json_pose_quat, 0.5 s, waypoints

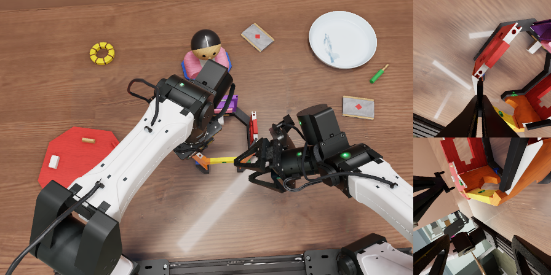R 203 -29 127, 3 85 -53, -31 -50 -81, 68. L 269 77 131, 6 0 -100, 59 -81 4, 5. Camera 30 52 850, 33 0 -94, -6 -100 -2
{"right": {"position": [0.203, -0.029, 0.127], "rotation": [0.479, -0.864, 0.145, 0.061], "gripper": 0.068}, "left": {"position": [0.269, 0.077, 0.131], "rotation": [0.012, 0.951, 0.309, 0.029], "gripper": 0.005}}

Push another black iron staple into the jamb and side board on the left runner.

{"right": {"position": [0.192, -0.034, 0.123], "rotation": [0.495, -0.859, 0.124, 0.045], "gripper": 0.069}, "left": {"position": [0.268, 0.077, 0.121], "rotation": [0.000, 0.951, 0.309, 0.020], "gripper": 0.000}}
